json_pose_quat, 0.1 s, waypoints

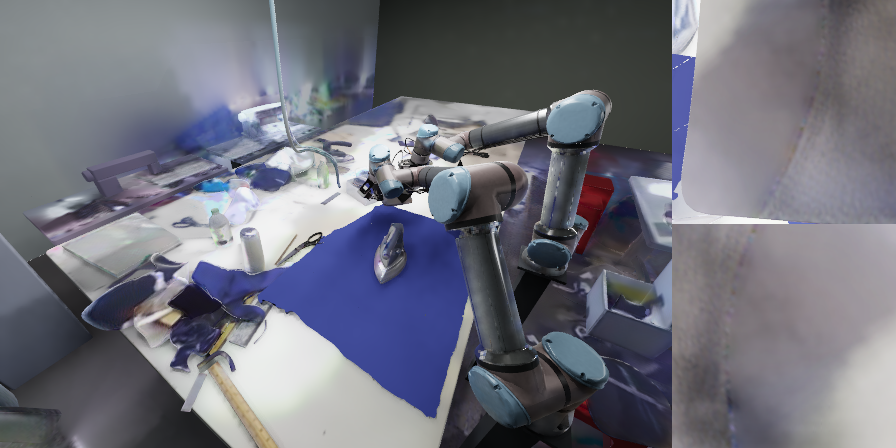R 596 -320 144, 13 -11 -99, 67 -72 17, 1. L 702 -179 145, 19 -45 -87, -61 64 -46, 0. Camera 250 837 779, 45 -68 -58, -83 -55 0
{"right": {"position": [0.596, -0.320, 0.144], "rotation": [0.074, 0.926, 0.368, 0.043], "gripper": 0.001}, "left": {"position": [0.702, -0.179, 0.145], "rotation": [0.010, -0.342, 0.905, -0.252], "gripper": 0.000}}

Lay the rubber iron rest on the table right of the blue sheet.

{"right": {"position": [0.544, -0.357, 0.141], "rotation": [0.074, 0.934, 0.347, 0.046], "gripper": 0.000}, "left": {"position": [0.656, -0.236, 0.144], "rotation": [-0.001, -0.324, 0.910, -0.257]}}
